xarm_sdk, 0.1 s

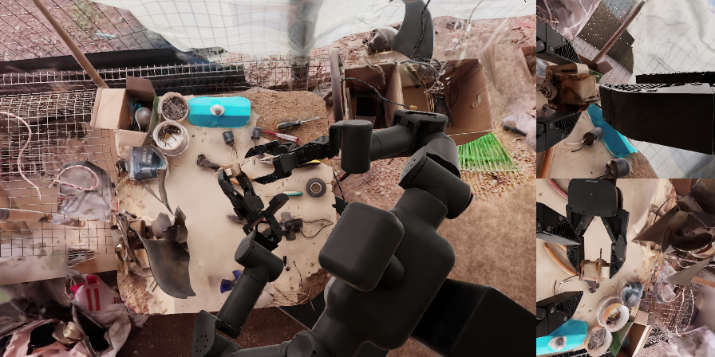R 405 -62 194, 56 55 -62, 81 -52 27, 66. L 459 -13 139, 91 -39 -12, -33 -53 -78, 64. Camera 216 101 1418, 10 -13 -99, -80 -60 0
right.set_servo_cartesian([405.3, -61.8, 193.7, 156.7, -47.4, 74.9])
right.set_gripper_position(519)
left.set_servo_cartesian([458.9, -12.7, 138.9, -99.0, -38.0, -107.6])
left.set_gripper_position(501)

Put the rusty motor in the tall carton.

right.set_servo_cartesian([421.2, -47.8, 178.2, 155.7, -47.5, 75.6])
right.set_gripper_position(521)
left.set_servo_cartesian([458.9, -12.8, 139.0, -99.0, -38.0, -107.6])
left.set_gripper_position(333)
